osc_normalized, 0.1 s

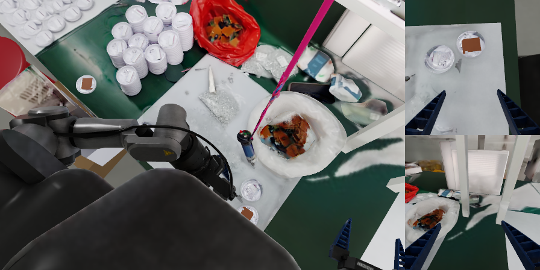R 337 -323 230, 93 24 -28, 26 -97 2, 101. L 219 4 58, -1 -58 -82, -100 2 0, 84. Camera 131 -13 879, 22 18 -96, 62 -78 0

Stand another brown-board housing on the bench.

[0.000, 0.000, 0.000, 0.000, 0.000, 0.000, -1.00, 0.003, -0.164, 0.004, -0.007, -0.002, -0.088, -0.67]
